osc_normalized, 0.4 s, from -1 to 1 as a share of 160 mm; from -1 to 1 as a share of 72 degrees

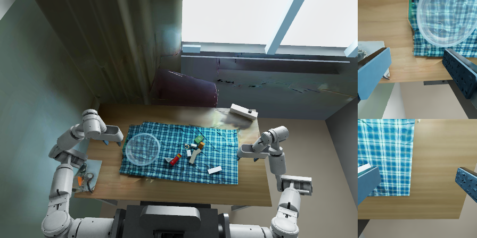R 406 -419 134, 0 -1 -100, -1 -100 1, 94. L 420 349 266, 1 -2 -100, -7 -100 2, 63. Camera 22 -21 1288, 49 1 -87, 4 -100 1

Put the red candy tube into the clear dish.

[0.000, 0.000, 0.000, 0.000, 0.000, 0.000, -1.00, 0.026, -0.589, -0.338, -0.032, -0.017, -0.135, 0.12]
